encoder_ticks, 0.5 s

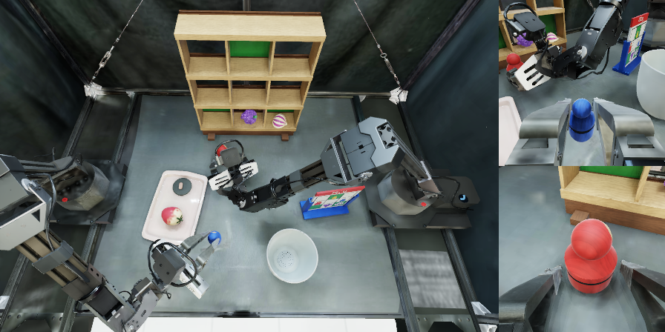R joints 8 45 2 -87 62 135, 126 67 22, 84 38 -38, 42 -91 1, 60. L joints -51 31 18 -107 -87 41, -147 77 111, 72 -64 -25, -67 -75 0, 21. Camera -259 -7 723, 46 -1 -89, 1 -100 2
2135,2563,2076,1055,2757,3579,60,1468,2395,2250,829,1061,2518,21

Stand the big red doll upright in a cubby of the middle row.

2129,2563,2069,1050,2755,3581,7,1468,2395,2250,829,1061,2518,0
